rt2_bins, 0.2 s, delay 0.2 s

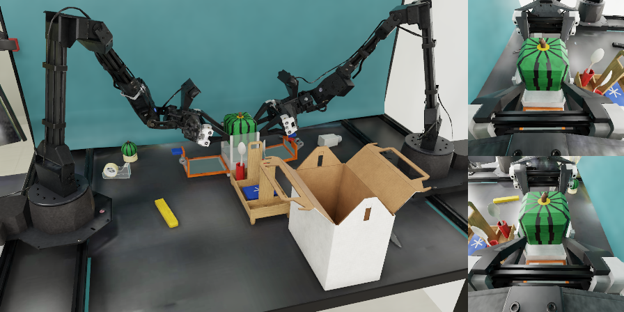R 205 -47 117, -4 94 -34, 100 4 -2, 60. L 199 52 117, 6 -94 -35, -100 -8 2, 61. Camera -811 277 627, 84 -21 -49, -24 -97 0

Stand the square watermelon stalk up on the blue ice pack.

0 127 128 150 129 129 129 0 127 128 150 127 129 128 0
